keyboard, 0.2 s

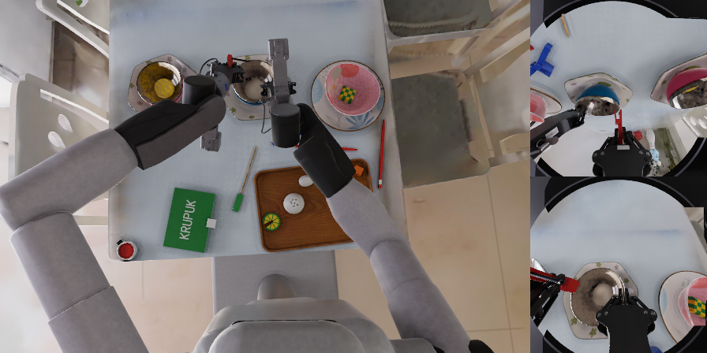R 29 947 399, -5 75 66, 100 2 5, 5. L -85 881 411, 13 75 65, -98 0 20, 10. Camera 1012, 0 99 15, 100 0 0

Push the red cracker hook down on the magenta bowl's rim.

R> z13 L> a17 r14 w1 e1 x10
